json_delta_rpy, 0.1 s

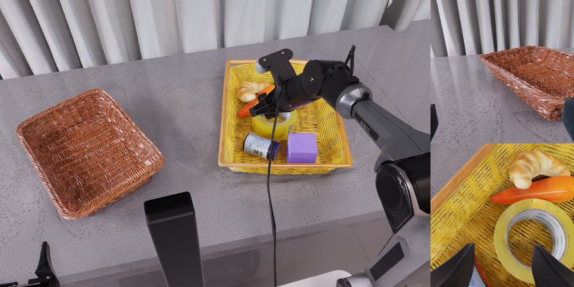R 411 -257 119, 59 17 -79, 27 -96 -1, 48. L 186 279 118, 100 -6 -2, -6 -100 -5, 101. Camera -160 1 698, 64 -14 -75, -25 -97 -3

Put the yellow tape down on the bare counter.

{"right": {"position": {"x": 2.1, "y": 1.3, "z": -6.4}, "grip": 0.47}}
